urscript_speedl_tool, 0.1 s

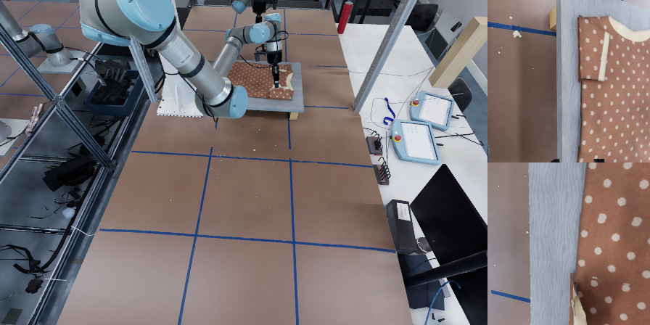R 167 835 1071, 13 93 -36, 5 35 93, 12. L 80 775 1449, -4 86 -50, -8 -50 -86, 36. Camera 1002, 0 82 57, 100 0 0

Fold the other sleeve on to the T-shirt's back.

speedl(in_tool([0.000, 0.007, 0.002, 0.03, 0.01, -0.03]), a=5) # right
rq_move(255) # right
speedl(in_tool([0.000, 0.000, 0.000, 0.00, 0.00, 0.00]), a=5) # left
rq_move(147) # left
